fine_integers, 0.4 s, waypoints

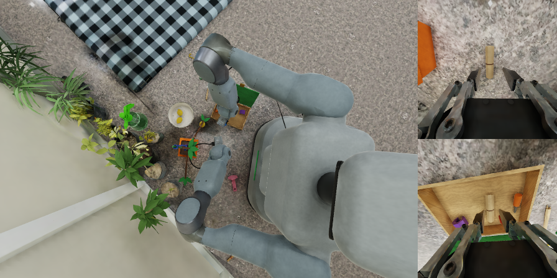R 221 -301 39, -5 -16 -99, 95 -31 0, 34. L 236 -36 33, -1 -1 -100, -97 -26 1, 50. Camera 286 -44 1251, 2 -6 -100, -99 -15 -1
22054,-30087,3875,24566,17759,-2065,3395,23635,-3559,3269,24850,-19081,-36,5033

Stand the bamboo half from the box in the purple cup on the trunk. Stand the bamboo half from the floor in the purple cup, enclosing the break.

21929,-30268,1856,24574,17814,-2027,3482,23963,-3330,1271,24921,-19036,11,5037
